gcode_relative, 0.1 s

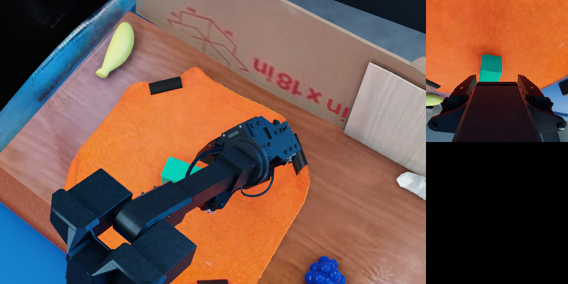R 300 59 51, -22 48 -85, -90 -44 -2, 56. Camera 20 -167 843, 37 28 -89, 60 -80 0

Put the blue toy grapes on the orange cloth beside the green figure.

G91 G1 X0.1 Y-9.4 Z3.4 A-0.8 B-1.4 C3.5 S56.0
